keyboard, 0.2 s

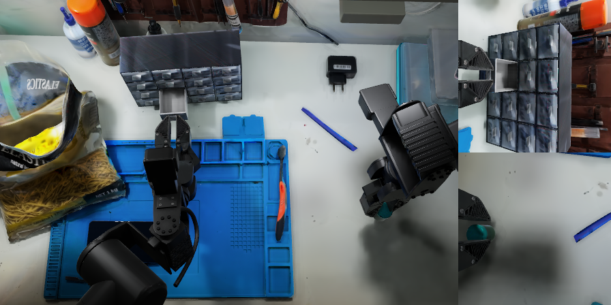R 240 795 158, 4 99 -14, 97 0 25, 27. L -127 802 312, -7 37 93, 100 0 8, 15. Camera 867, -3 95 30, 100 3 0

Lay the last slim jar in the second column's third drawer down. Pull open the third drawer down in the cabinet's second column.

R> x10 L> z15
